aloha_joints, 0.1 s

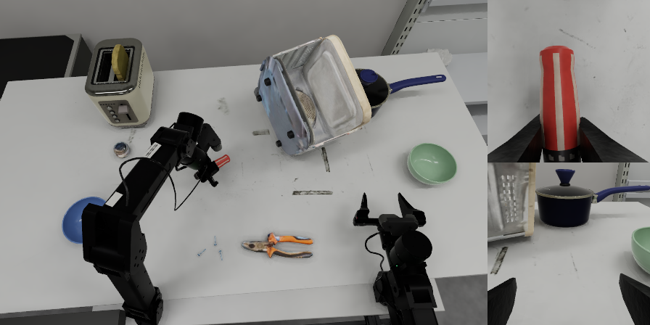R joints -1 3 1 -10 4 -3, 236 -330 78, 98 -13 -17, -12 -99 5, 88. L joints -19 103 83 -51 15 43, 367 132 70, 17 -35 -92, -89 -46 1, 28. Camera -41 53 857, 47 -2 -88, -7 -100 -2
[-0.340, 1.791, 1.453, -0.890, 0.262, 0.745, 0.31, -0.020, 0.051, 0.023, -0.169, 0.073, -0.045, 1.00]

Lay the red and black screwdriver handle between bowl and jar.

[-0.245, 1.779, 1.432, -0.925, 0.281, 0.798, 0.11, -0.020, 0.051, 0.023, -0.169, 0.073, -0.045, 1.00]
